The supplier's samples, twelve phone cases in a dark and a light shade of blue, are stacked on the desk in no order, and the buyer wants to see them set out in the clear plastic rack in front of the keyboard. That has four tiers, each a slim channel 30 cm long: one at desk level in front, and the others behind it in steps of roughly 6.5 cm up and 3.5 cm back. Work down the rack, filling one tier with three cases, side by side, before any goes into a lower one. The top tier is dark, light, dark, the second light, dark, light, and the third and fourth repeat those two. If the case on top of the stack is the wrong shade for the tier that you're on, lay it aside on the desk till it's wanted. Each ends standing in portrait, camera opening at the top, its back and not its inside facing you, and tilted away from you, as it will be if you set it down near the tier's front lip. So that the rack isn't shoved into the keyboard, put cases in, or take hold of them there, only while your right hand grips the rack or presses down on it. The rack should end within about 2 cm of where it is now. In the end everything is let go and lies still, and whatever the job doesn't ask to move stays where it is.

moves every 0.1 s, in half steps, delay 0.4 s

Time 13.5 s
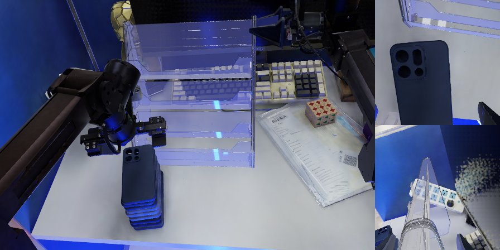C548 R518615426401499516515531594059 L448646371504596526600494506088

R502500496 L497504492
R502498496 L497502494
R500498496
hold
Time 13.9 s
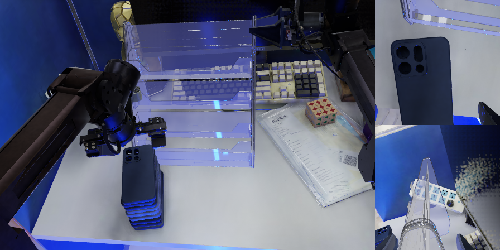C548 R518615426401499516515531594059 L448646370504597524600494506088

hold
hold
hold
hold
